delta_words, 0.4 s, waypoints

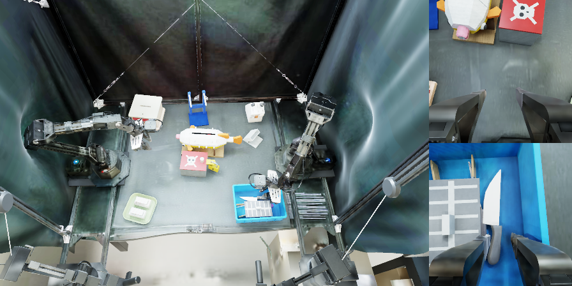R 237 1294 525, -46 89 0, -1 0 100, 23. L -290 1181 725, 46 89 3, 8 0 -100, 40. Camera 1340, 1 85 53, 100 -1 0

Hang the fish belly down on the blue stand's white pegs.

R left 6 up 101 away 6 tipnear 1 ccw 1 open 27 L right 0 open 1
